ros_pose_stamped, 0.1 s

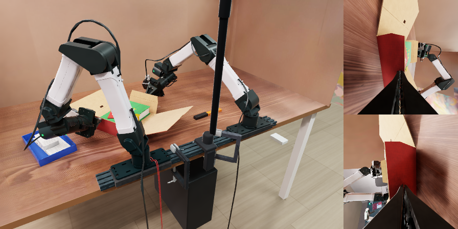R 411 54 59, -21 89 -40, 16 -37 -91, 0. L 257 323 82, 60 -69 -39, 18 -36 91, 0. Camera -592 453 565, 76 -42 -49, -48 -88 0
right_pose: {position: {x: 0.4110, y: 0.0536, z: 0.0590}, orientation: {x: -0.826, y: -0.128, z: 0.043, w: 0.547}}
right_gripper: {position: 0.0000}
left_pose: {position: {x: 0.2569, y: 0.3234, z: 0.0815}, orientation: {x: 0.796, y: 0.253, z: 0.219, w: 0.505}}
left_gripper: {position: 0.0000}

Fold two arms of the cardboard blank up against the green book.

right_pose: {position: {x: 0.4045, y: 0.0638, z: 0.0864}, orientation: {x: -0.813, y: -0.146, z: 0.037, w: 0.563}}
left_pose: {position: {x: 0.2579, y: 0.3082, z: 0.0851}, orientation: {x: 0.786, y: 0.261, z: 0.207, w: 0.520}}
